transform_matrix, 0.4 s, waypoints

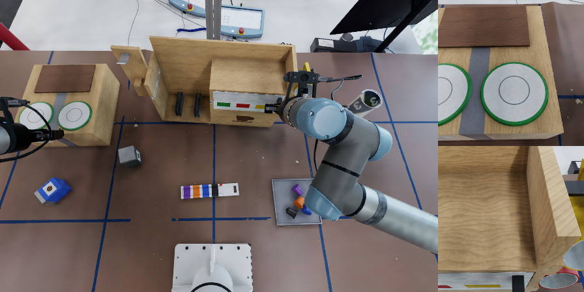R 544 -231 221, 57 -5 -82, -8 -100 0, 35. L 466 502 207, 47 1 -88, 1 -100 0, 50. Camera 196 -10 811, 34 -2 -94, -2 -100 2
right matrix: 0.819 -0.083 0.567 0.544 -0.070 -0.997 -0.046 -0.231 0.569 -0.002 -0.822 0.221; gripper: 0.035
left matrix: 0.884 0.011 0.468 0.466 0.009 -1.000 0.007 0.502 0.468 -0.002 -0.884 0.207; gripper: 0.050

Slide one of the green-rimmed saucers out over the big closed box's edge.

right matrix: 0.848 0.000 0.531 0.489 0.007 -1.000 -0.010 -0.246 0.531 0.012 -0.848 0.257; gripper: 0.036
left matrix: 0.884 0.011 0.467 0.466 0.009 -1.000 0.006 0.502 0.467 -0.001 -0.884 0.207
